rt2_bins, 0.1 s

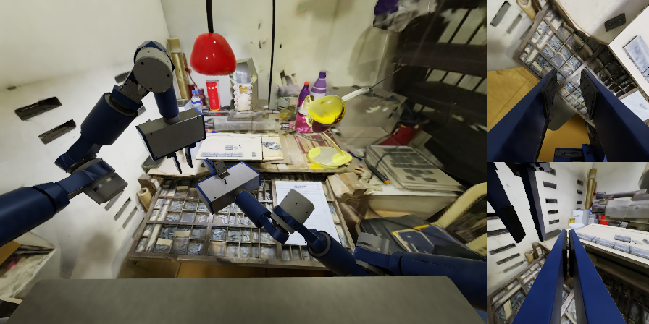R 508 115 155, 80 59 -13, 59 -81 -1, 1. L 502 189 154, 10 9 -99, 66 -75 -1, 30. Base. Head 0 42. Camera 113 -2 513, 75 0 -67, 0 -100 -1

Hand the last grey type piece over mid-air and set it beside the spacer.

0 130 126 129 128 129 126 255 127 127 128 128 128 128 166 128 128 128 128 128
